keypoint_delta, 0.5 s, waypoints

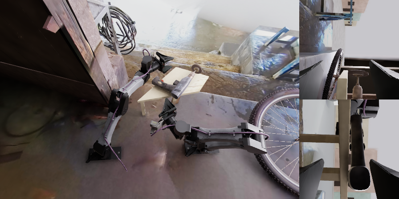R 80 690 349, -51 1 86, -2 -100 0, 77. L 133 688 671, 82 2 57, 1 -100 3, 76. Camera 929, -2 88 48, 100 2 0

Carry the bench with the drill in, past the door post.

R482507555490490494490513494 L506508478538508410537488412
